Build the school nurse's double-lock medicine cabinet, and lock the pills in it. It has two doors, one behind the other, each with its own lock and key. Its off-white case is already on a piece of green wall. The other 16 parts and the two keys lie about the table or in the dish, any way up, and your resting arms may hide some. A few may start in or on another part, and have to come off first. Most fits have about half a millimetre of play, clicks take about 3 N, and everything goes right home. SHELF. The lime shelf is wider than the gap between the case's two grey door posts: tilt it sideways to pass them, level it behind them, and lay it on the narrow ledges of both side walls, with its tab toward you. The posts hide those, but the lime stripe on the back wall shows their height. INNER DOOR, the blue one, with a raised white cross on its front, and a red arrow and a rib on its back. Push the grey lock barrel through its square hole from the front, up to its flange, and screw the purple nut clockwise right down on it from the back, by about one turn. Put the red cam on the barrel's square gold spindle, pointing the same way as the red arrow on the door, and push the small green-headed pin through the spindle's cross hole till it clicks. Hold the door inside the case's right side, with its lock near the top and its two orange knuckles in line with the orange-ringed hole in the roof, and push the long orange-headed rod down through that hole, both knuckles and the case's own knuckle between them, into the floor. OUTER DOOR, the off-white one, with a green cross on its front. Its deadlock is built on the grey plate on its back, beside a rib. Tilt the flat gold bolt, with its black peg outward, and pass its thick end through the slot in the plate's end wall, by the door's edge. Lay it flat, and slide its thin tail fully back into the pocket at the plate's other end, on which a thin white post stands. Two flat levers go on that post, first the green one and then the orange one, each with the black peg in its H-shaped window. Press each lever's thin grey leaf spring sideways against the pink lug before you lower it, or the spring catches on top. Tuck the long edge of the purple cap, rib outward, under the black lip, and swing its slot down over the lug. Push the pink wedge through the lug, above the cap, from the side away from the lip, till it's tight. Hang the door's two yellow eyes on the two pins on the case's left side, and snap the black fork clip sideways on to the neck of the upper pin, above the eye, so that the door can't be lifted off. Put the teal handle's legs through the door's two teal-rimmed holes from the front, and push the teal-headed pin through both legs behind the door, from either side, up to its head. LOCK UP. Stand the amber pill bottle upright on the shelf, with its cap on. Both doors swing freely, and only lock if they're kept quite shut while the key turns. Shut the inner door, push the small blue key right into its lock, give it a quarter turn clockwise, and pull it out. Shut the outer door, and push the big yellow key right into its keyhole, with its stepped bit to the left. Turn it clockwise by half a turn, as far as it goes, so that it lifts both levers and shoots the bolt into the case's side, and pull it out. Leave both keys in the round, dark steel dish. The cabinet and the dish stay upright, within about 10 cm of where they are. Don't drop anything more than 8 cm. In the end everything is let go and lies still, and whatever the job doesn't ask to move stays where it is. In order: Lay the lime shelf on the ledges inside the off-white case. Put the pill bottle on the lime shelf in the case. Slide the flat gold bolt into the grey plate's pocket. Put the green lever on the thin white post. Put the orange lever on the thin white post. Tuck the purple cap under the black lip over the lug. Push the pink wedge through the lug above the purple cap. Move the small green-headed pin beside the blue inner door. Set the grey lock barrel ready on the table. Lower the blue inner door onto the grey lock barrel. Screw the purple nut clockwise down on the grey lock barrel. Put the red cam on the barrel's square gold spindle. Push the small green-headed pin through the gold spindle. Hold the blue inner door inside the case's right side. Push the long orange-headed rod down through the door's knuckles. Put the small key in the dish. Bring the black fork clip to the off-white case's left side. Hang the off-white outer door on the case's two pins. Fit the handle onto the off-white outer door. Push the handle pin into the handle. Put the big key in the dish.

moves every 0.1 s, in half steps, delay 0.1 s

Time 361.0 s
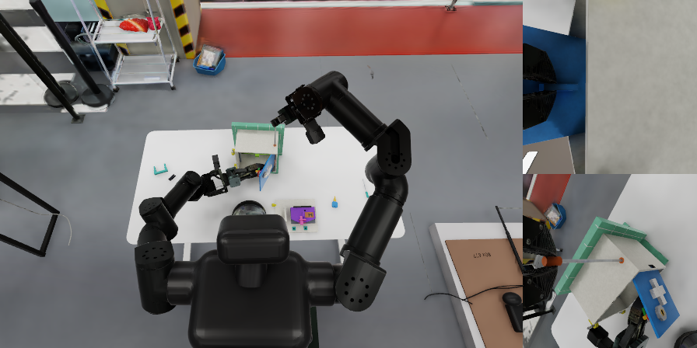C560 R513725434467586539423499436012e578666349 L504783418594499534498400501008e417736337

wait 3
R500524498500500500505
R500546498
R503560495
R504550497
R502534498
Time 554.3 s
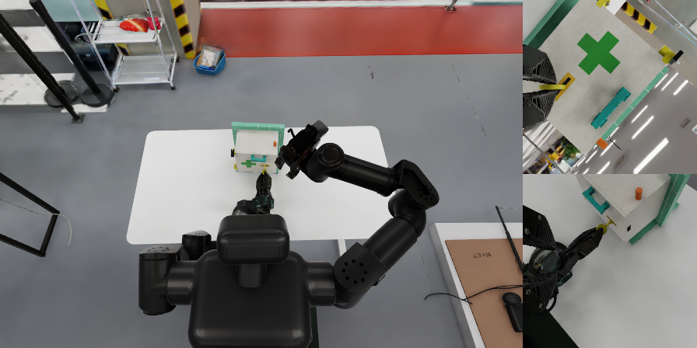C560 R519740388485598514570520432028e601693336 L502787414507499600576435495006e440755316

L501498510502500528495
L501498510502500530495
L499498510502500532495
L499498510503500534495
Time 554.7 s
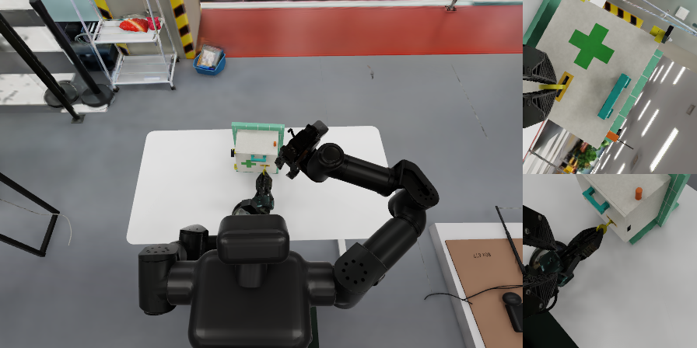C560 R519740388485598514570520432028e601693336 L502787414507499600588452494006e437753320

L499498510501500536495e476490514
L499496510501500536495e474490514
L499496510501500536495
L499496510503500538495
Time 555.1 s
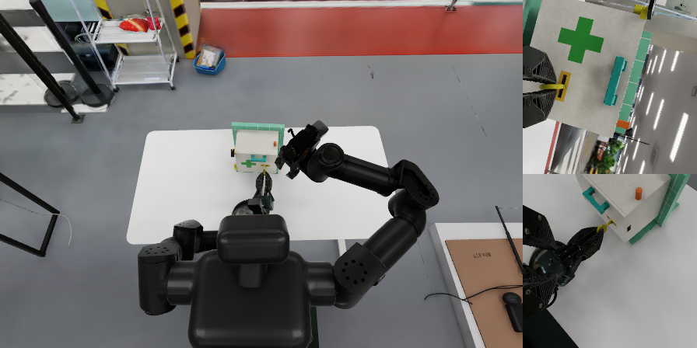C560 R519740388485598514570520432028e601693336 L502787414507500600597476493006e432751323

L499496510503500538495
L499496510503500538495
L499496510503500538495e483492506
L499496510503500538495e482496501
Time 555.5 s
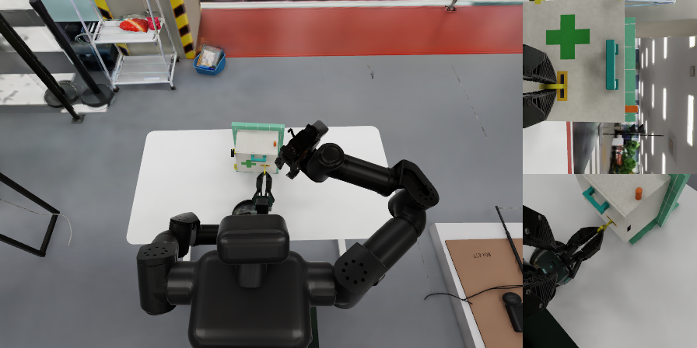C560 R519740388485598514570520432028e601693336 L502787414507499600600504493006e429748327

L499496510501500534495
L499496508501500536495
L499496508501500536495
L499496510503500536495e494498503
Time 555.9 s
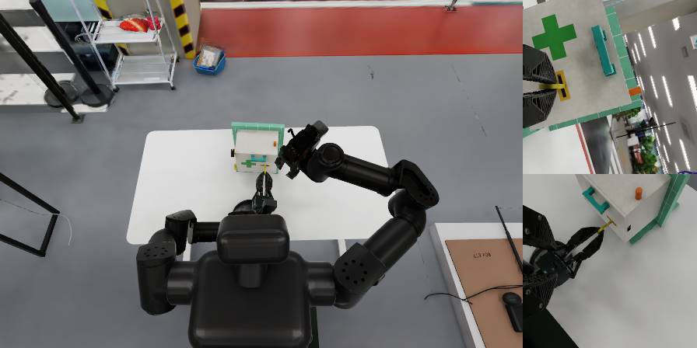C560 R519740388485598514570520432028e601693336 L502787414507500600595530493006e426746329

L499496508503500538495e495502497
L499496508501500534495
L499496510501500534495
L499496508503500536495
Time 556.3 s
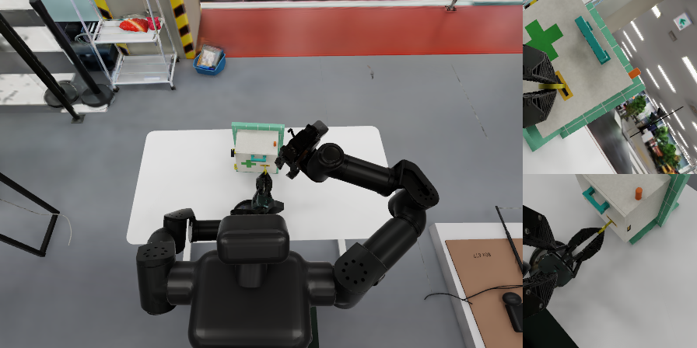C560 R519740388485598514570520432028e601693336 L502787414507500600583555494006e426745330

L499496508503500538495e508502499
L499496510503500538495e507508493
L499496508501498534495
L501496508501498534495
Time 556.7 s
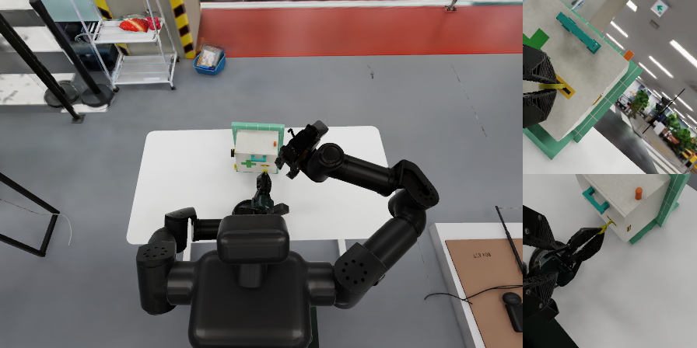C560 R519740388485598514570520432028e601693336 L502787414507500600565576495006e427745330

L501496510503500534495
L501496508503500536495e516504498
L501496508501500536495e517508494
L501496508500498532495
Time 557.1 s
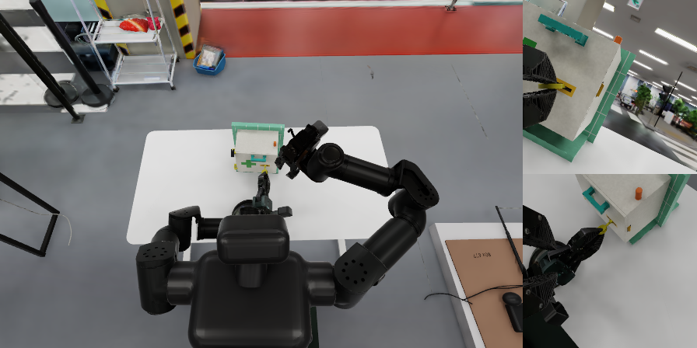C560 R519740388485598514570520432028e601693336 L502787415507500600542591497006e431745332

L501496508503500534495
L501496508503500536495
L501496508503500536495
L501496508503500536495e527498502
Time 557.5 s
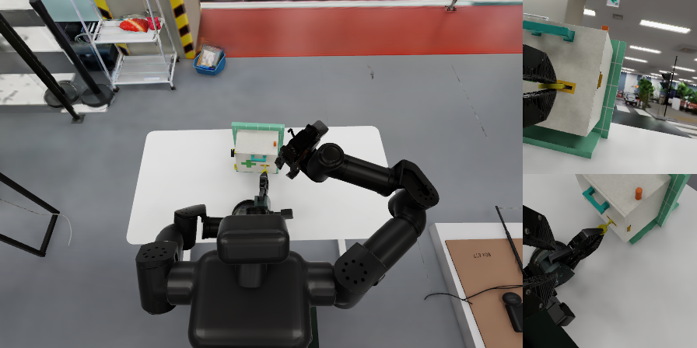C560 R519740388485598514570520432028e601693336 L502787415507500600517599499006e435744333

L501496508501500536495e527498502
L501496508501498534495
L501496508501498520495
L501496508
